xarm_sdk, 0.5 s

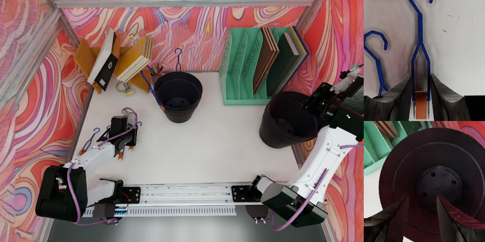R 263 -459 321, 79 -32 -53, -47 -87 -18, 36. L 271 268 22, 62 -8 -78, -15 -99 -2, 23. Camera -111 15 849, 50 0 -86, -1 -100 -1
right.set_servo_cartesian([263.2, -459.3, 321.3, -161.6, -56.3, -43.7])
right.set_gripper_position(326)
left.set_servo_cartesian([271.1, 267.7, 22.3, -178.8, -38.7, -9.4])
left.set_gripper_position(210)

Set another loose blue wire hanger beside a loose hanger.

right.set_servo_cartesian([225.8, -515.0, 321.5, -160.8, -59.3, -53.9])
left.set_servo_cartesian([273.9, 264.1, 22.7, -180.4, -40.5, -7.4])
left.set_gripper_position(439)
